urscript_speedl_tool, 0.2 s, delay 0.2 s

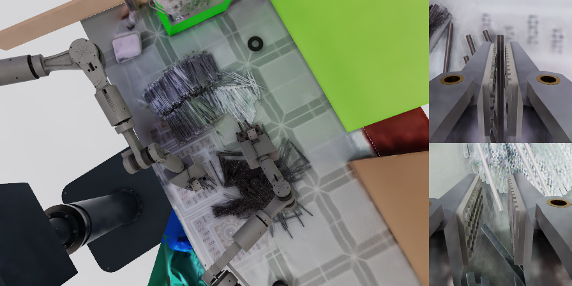R 100 1026 167, -25 71 66, 93 0 36, 15. L -43 997 -43, 33 90 -29, -83 13 -54, 5. Camera 1049, -1 99 10, 100 1 0

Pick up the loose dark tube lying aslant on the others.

speedl(in_tool([0.000, -0.004, 0.010, -0.01, 0.01, -0.03]), a=5) # right
rq_move(201) # right
speedl(in_tool([0.003, 0.001, 0.001, 0.00, 0.00, 0.00]), a=5) # left
rq_move(255) # left
